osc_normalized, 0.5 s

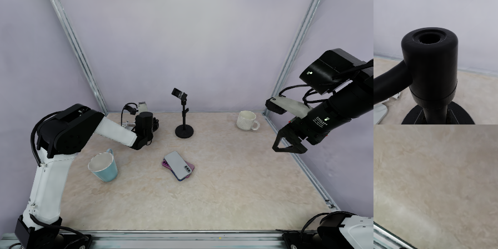R 194 -282 286, 28 20 -94, 58 -81 0, 91. L 542 227 107, 95 24 -19, 25 -97 5, 16. Camera -84 1 575, 77 0 -64, 0 -100 0

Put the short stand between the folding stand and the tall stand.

[0.000, 0.000, 0.000, 0.000, 0.000, 0.000, -0.99, -0.017, -0.013, -0.096, 0.010, 0.040, -0.041, 1.00]
